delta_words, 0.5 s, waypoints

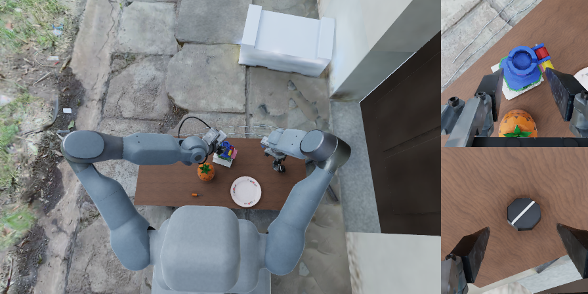R 329 1302 320, 25 95 -16, 55 0 83, 69. L 4 1091 370, 35 86 36, 71 0 -71, 42. Camera 1529, 0 95 31, 100 0 0

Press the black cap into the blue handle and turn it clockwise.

R right 3 away 1 tipaway 0 open 1 L right 0 tipaway 0 open 1
